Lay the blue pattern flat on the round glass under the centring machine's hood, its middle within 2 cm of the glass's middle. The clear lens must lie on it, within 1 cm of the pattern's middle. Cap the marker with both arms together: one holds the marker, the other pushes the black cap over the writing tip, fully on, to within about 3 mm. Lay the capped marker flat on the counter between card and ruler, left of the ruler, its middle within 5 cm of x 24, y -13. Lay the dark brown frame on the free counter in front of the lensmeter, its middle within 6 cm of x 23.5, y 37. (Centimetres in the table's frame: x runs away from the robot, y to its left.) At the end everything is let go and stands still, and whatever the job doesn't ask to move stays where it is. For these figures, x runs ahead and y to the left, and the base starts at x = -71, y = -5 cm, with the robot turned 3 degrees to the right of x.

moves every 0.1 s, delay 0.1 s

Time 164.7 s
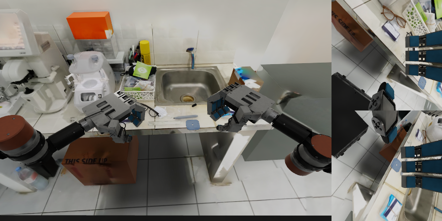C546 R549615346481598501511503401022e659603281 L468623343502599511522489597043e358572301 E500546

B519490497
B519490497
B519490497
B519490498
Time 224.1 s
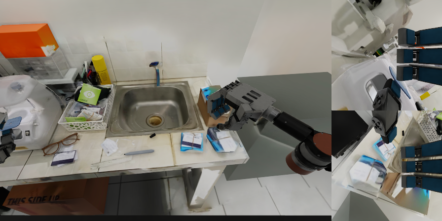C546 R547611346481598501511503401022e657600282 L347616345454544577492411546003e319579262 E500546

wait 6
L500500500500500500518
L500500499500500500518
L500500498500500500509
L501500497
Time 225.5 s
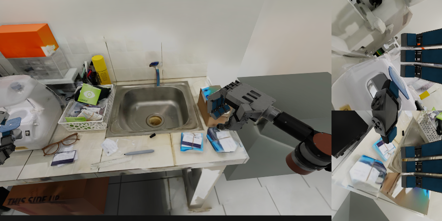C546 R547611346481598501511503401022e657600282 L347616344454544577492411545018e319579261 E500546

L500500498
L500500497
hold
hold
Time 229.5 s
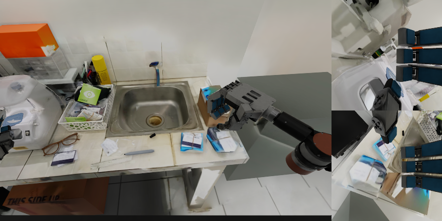C546 R547611346481598501511503401022e657600282 L346614346454544577492411546002e319577261 E500546

L499500502
L499500502
L500500503
L500500503
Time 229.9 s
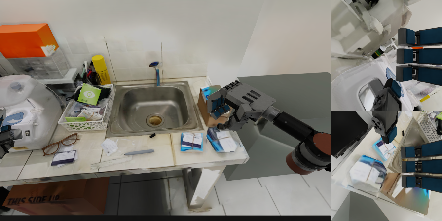C546 R547611346481598501511503401022e657600282 L346614347454544577492411546002e319577261 E500546

L500499502
hold
hold
hold
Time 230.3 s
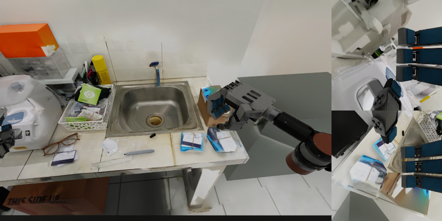C546 R547611346481598501511503401022e657600282 L346613348454544577492411546002e319576261 E500546

hold
L500498496
L501496491
L501496491
L501496492
L501496493
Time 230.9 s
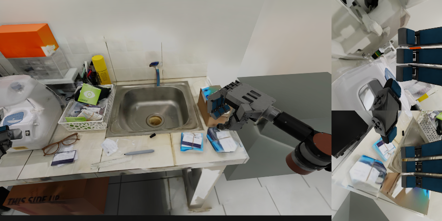C546 R547611346481598501511503401022e657600282 L346611344454544577492411545002e318575260 E500546

L501497494
L501497494
L501497494
L501498495
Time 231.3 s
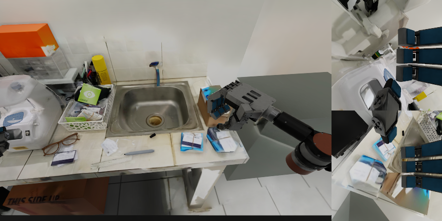C546 R547611346481598501511503401022e657600282 L347610342454544577492411545002e317573259 E500546

L501498496
L500498496
L500498496
L501498497
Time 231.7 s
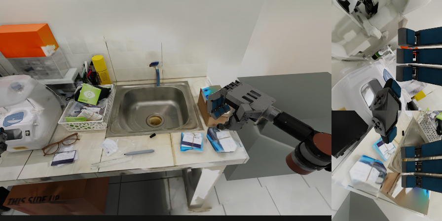C546 R547611346481598501511503401022e657600282 L347609340454544577492411545002e316572258 E500546

L501499497
L500499497
L500499498
L501499498
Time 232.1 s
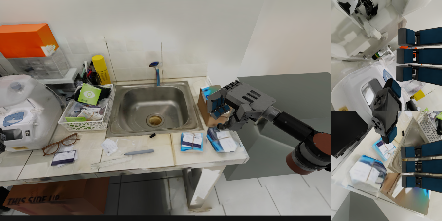C546 R547611346481598501511503401022e657600282 L347608339454544577492411546002e316572257 E500546

L501499498
L500499498
L500499498
L500499498e501497504
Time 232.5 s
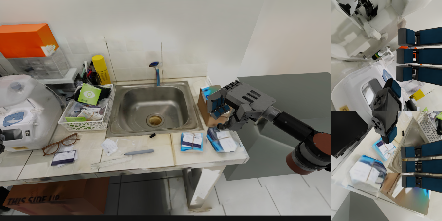C546 R547611346481598501511503401022e657600282 L347608338454544577492411546002e316571257 E500546

L500499498e501497505
L501498498
L501499498
L501499498
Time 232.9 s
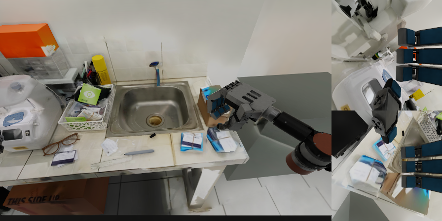C546 R547611346481598501511503401022e657600282 L347607337454544577492411545002e316570258 E500546

L500499498
hold
hold
hold
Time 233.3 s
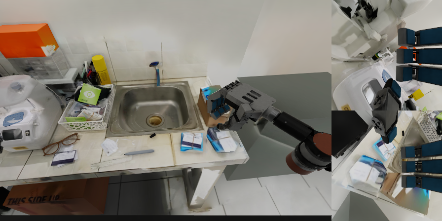C546 R547611346481598501511503401022e654598285 L347607337454544577492411546002e316570258 E500546

hold
R481488497500501498500
R463475495500501497500
R456470493500500496500e456482540
R456470493500501496500e449485535
R472481493
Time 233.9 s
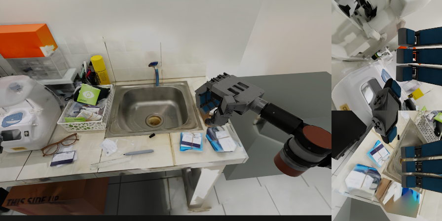C546 R530600345487599500507501400022e643593297 L347607337454544577492411546002e316570257 E500546

R492495497
hold
hold
hold
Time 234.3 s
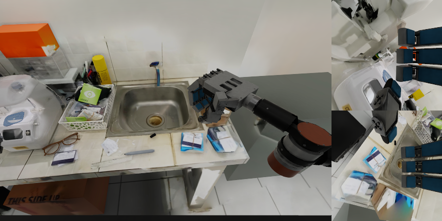C546 R528599344487599501508502400022e636592300 L347607337454544577492411546002e316570258 E500546

R497504501e498500501
R489515504498501499500e489504502
R478528507497501497500e476510504
R468540506496501496500e465514503
R461549503496502496500e457516501
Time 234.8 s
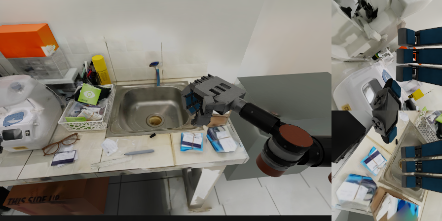C546 R520610347491600497506497400023e627595301 L347607337454544577492411546002e316570257 E500546

R455552499497502495500e451517498
R453552494498501494500e447517494
R451547487500500495500e448516490
R454540485502501495500e449513486
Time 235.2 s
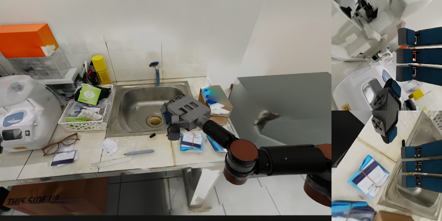C546 R500632345498600494503495400023e607602298 L347607337454544577492411546002e316570257 E500546

R458532483503500496500e454510484
R465522484503499497500e463507485
R474514487502499498500e472505487
R483507491e483503492
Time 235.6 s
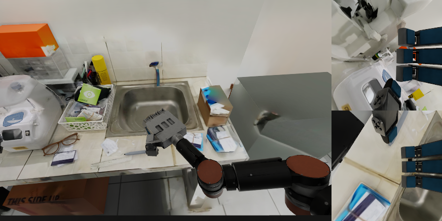C546 R485643339503600499503498400023e591605293 L347607337454544577492411546002e316570257 E500546

R494503497e494500497
hold
hold
hold
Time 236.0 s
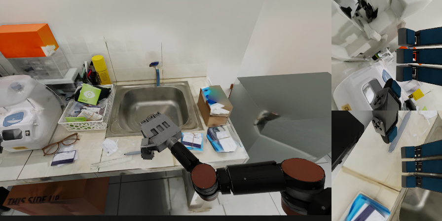C546 R483643338503600499504498400023e588606292 L347607337454544577492411546002e316570257 E500546

hold
R500504500e499501499
R500511501e500503497
R501513501e500504497
R501506500e500502498
hold
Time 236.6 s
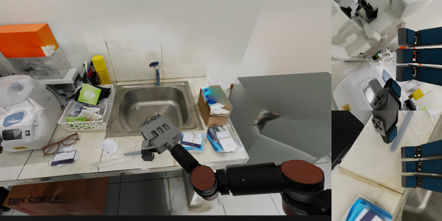C546 R483647338503600499504499400023e588607291 L347607337454544577492411546002e316570257 E500546

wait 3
R500501500
R500502499
R500502499
R500502500
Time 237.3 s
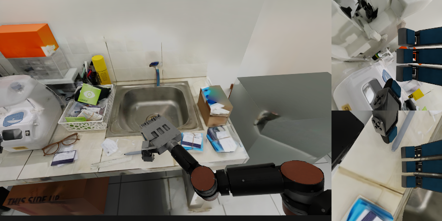C546 R483648338503600499504498400023e588607291 L347607337454544577492411546002e316570257 E500546

R500503500
R500503500
R500502500
R500502500
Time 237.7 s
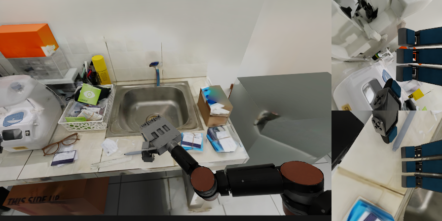C546 R483649338503600499504499400023e588608290 L347607337454544577492411546002e316570257 E500546

R500502500e500505495
R500502500e500505495
R500500500
R500500500
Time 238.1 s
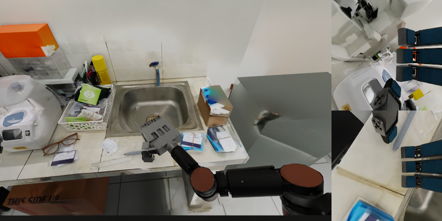C546 R483649338503600499504499400023e588609289 L347607337454544577492411546002e316570257 E500546

R500500500
R500499501
R499498501
hold
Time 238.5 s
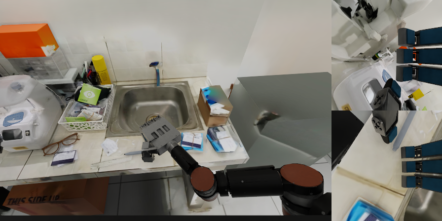C546 R483649338503600499504498400023e588608289 L347607337454544577492411546002e316570257 E500546

hold
hold
R500501501500500500491
R499501501500500500491
R498501500
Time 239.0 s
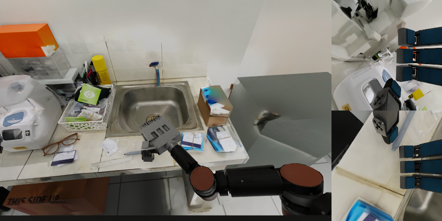C546 R483649339503600499504498400013e588608289 L347607337454544577492411546002e316570257 E500546

R498501500
R498501500
R498502500
R498502500
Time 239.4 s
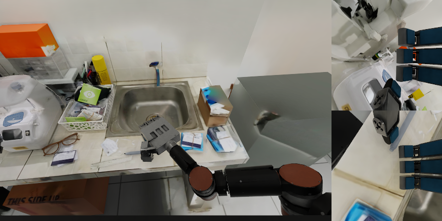C546 R482649339503600499503499400013e587608289 L347607337454544577492411546002e316570257 E500546

R498501500
R498501500
hold
hold
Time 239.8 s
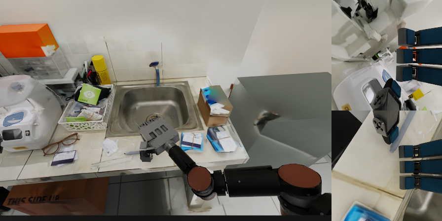C546 R481649339503600499503499400013e586608289 L347607337454544577492411546002e316570257 E500546

hold
hold
R500501500
R500502500
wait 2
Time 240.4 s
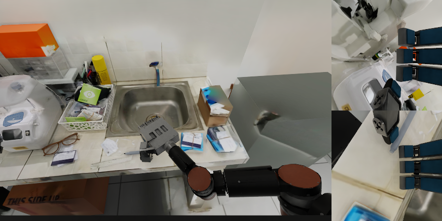C546 R481650339503600499504499400013e586608289 L347607337454544577492411546002e316570257 E500546

hold
hold
R500501500500500500486
R500501500500500500486
hold
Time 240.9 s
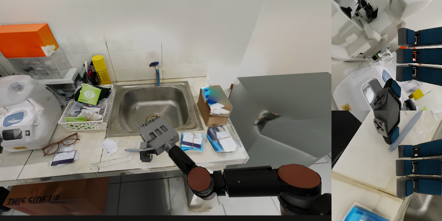C546 R481650339503600499504499400000e586608289 L347607337454544577492411546002e316570257 E500546

hold
hold
hold
R500496500
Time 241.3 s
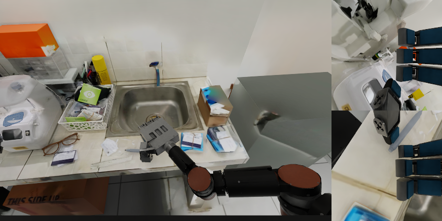C546 R481650339503600499504499400000e586608289 L347607337454544577492411546002e316570257 E500546

R500493500
R500487500
R500483500
R516480500500502500500
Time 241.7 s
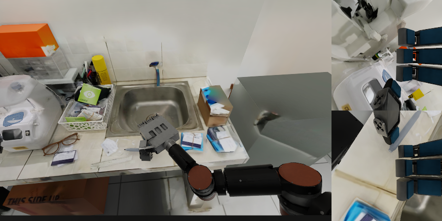C546 R481645339503600499504498400000e589607290 L347607337454544577492411546002e316570257 E500546

R533478500499503500500
R537478500498503501500
R537477501499504501500
R526486501499503501500e518507499
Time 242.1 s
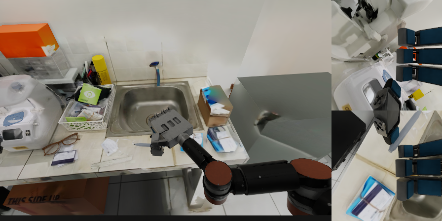C546 R497635338503600497498497400000e597608293 L347607337454544577492411546002e316570257 E500546

R516495500e511508496
R513498499499502500500
R513498500
R513498500
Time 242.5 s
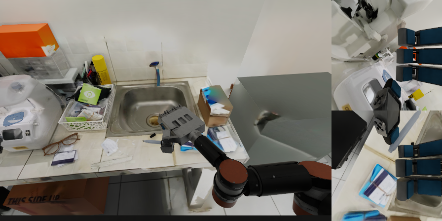C546 R503633338503600496496496400000e603610292 L347607337454544577492411546002e316570257 E500546

R514498501500502500500
R511498501
R511498500
R513498500499501500500
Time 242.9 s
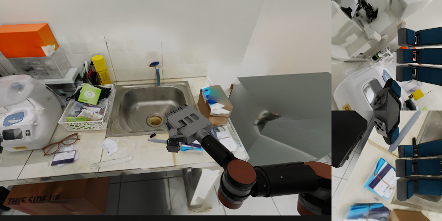C546 R508632338503600496495497400000e607611292 L347607337454544577492411546002e316570257 E500546

R513498500e508507495
R513498500499502500500e508508493
R513498500
R513497500
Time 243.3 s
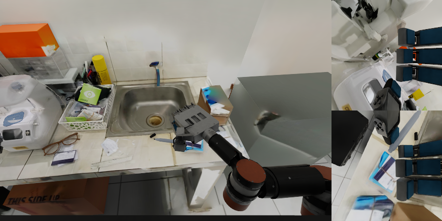C546 R514631338503600495492495400000e611613291 L347607337454544577492411546002e316570257 E500546

R512498500500501500500
R511499500500502500500
R512498500
R514497500499501501500e508507493
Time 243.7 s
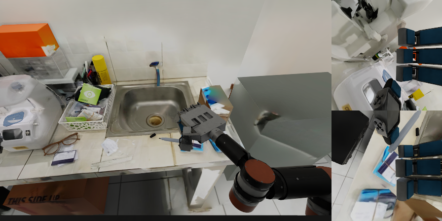C546 R519630338503600495491495401000e615614290 L347607337454544577492411546002e316570257 E500546

R514498501e507509491
R512499500499502500500
R512498500
R511498500
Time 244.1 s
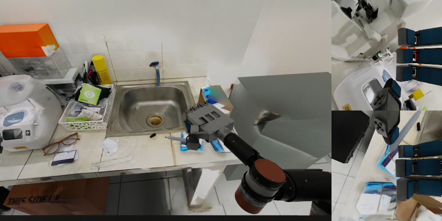C546 R525629338503600494489494401000e618616287 L347607337454544577492411546002e316570257 E500546

R507499500
R505499500500501500500e499507492
R507499500e500509491
R507499499499501501500
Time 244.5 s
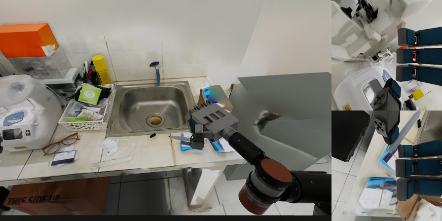C546 R528629338503600494488494401000e620617286 L347607337454544577492411546002e316570257 E500546

R507499500
R506499500
R506499500500501500500
R506499501e498508491
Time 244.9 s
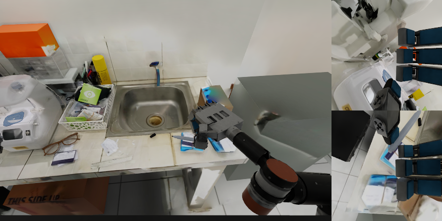C546 R531628338502600493487494401000e621619284 L347607337454544577492411546002e316570257 E500546

R505499501e497509490
R503500499
R503500499
R504499500500501500500
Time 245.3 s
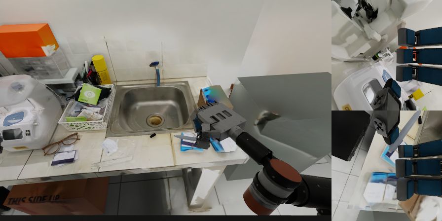C546 R533628338502600493487494401000e621621281 L347607337454544577492411546002e316570257 E500546

R503499501
R502500500e496507492
R503500500e495508491
R502500500
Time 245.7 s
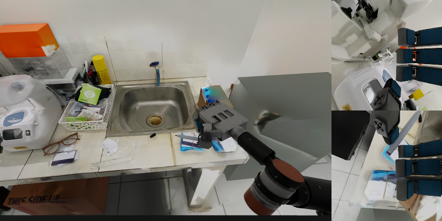C546 R534628338503600493486494401000e621622280 L347607337454544577492411546002e316570257 E500546

R502499500
R502499500
R503500500e495505493
R503500500499501500500e494507492
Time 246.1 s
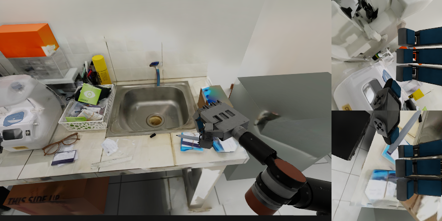C546 R535628338503600494486494401000e621623279 L347607337454544577492411546002e316570257 E500546

R501500499
R501499500
R502500500
R503500500
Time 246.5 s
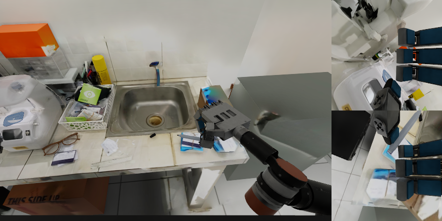C546 R536627338502600492485493401000e619624277 L347607337454544577492411546002e316570257 E500546

Re496505493
Re495505494
hold
hold
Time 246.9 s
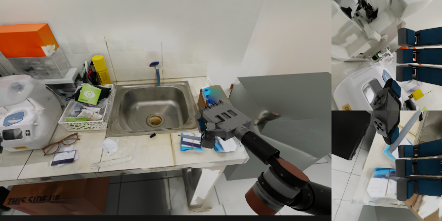C546 R536627338502600492485493401000e619625275 L347607337454544577492411546002e316570257 E500546

hold
hold
hold
L501498495500500500521
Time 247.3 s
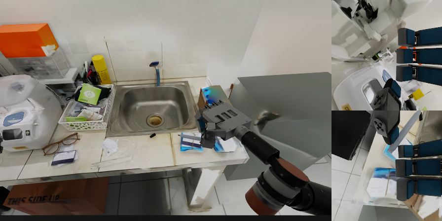C546 R536627338502600492485493401000e619625275 L347607337454544577492411546002e316569257 E500546

L502495489500500500521
L502495488500500500509
L501496490
L501497491
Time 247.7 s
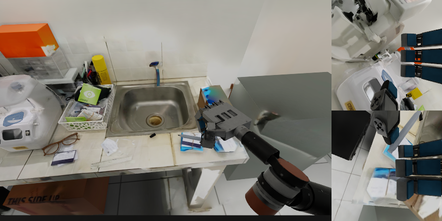C546 R536627338502600492485493401000e619625275 L348605332454544577492411545021e315568256 E500546

L501497492
L501497492
L501498493
L500498495
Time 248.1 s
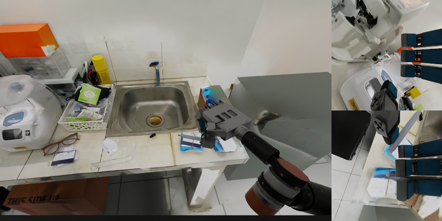C546 R536627338502600492485493401000e619625275 L349604329454544577492411545021e314566254 E500546

L500486497
L500475499e497477490
L499484500e498486496
L500495501
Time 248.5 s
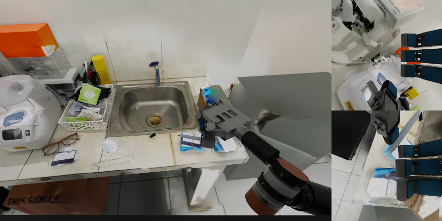C546 R536627338502600492485493401000e619625275 L348597328454544577492411545021e314561251 E500546

hold
hold
hold
L502501502e501502503
L507503507501500498500e503508511
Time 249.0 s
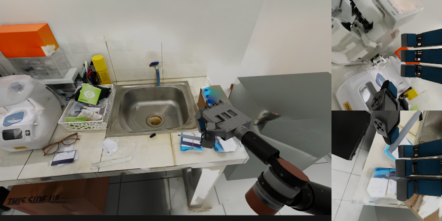C546 R536627338502600492485493401000e619625275 L349597329453544577492411545021e314562253 E500546

L515506513501499495500e506517521
L524510518501498493500e510523530
L532512522501499492500e516529537
L540515524500499491500e523531542
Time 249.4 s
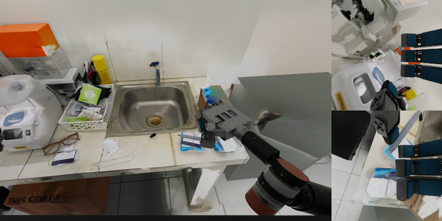C546 R536627338502600492485493401000e619625275 L358601336456547576482412544021e319571265 E500546

L547516523499498491500e530533545
L553517520498498492500e537532544
L559517516496499492500e543529542
L562516511495500493500e548525539
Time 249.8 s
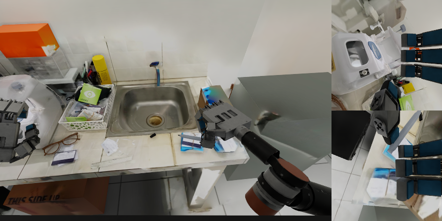C546 R536627338502600492485493401000e619625275 L380609345458555573470416546021e334584283 E500546

L563513506495501494500e549521534
L561511501494502495500e549517528
L554508498494502497500e545512522
L545505496495502498500e539508517
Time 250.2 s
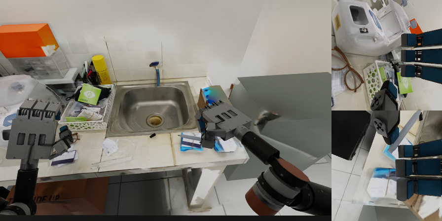C546 R536627338502600492485493401000e619625275 L405614347462563568466422553021e353592295 E500546

L535502495497502498500e529506511
L520501496e517503505
L507501499e506501502
hold
